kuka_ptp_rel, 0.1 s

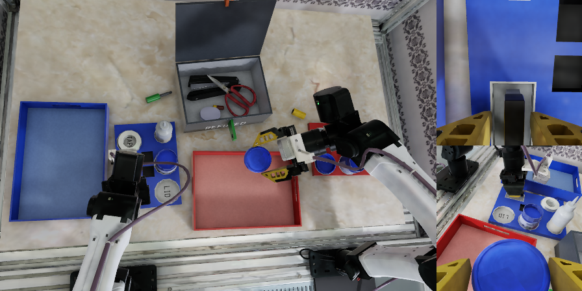R joints 24 96 73 -46 -62 -73, 263 -26 202, -19 87 -45, 95 27 12, 59. L joints -8 73 34 -36 -2 -15, 228 268 31, 26 -1 -97, 7 -100 3, 27. Camera 153 202 860, 20 -19 -96, -5 -98 19

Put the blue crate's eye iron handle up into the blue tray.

R: GRIP(18.8)
L: PTP_REL {A1 0.17, A2 -0.03, A3 0.03, A4 -0.09, A5 0.19, A6 0.23}
L: GRIP(27.7)
